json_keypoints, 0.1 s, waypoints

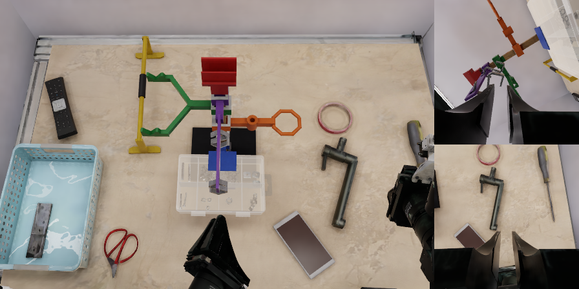R 206 -323 258, 74 -11 -66, -14 -99 0, 17. L 146 8 251, 85 -46 -25, 2 52 -86, 17. Camera -7 1 983, 40 2 -92, 0 -100 -2
{"right": {"points": [117.2, -310.3, 337.9, 208.8, -304.8, 258.3, 203.6, -341.4, 258.4]}, "left": {"points": [43.9, 62.8, 281.2, 146.6, 17.6, 234.9, 145.8, -1.4, 266.4]}}

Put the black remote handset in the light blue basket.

{"right": {"points": [117.0, -309.8, 337.6, 208.3, -304.6, 257.8, 202.9, -341.4, 257.9]}, "left": {"points": [39.1, 68.2, 292.3, 142.8, 23.1, 248.1, 142.5, 5.7, 280.7]}}
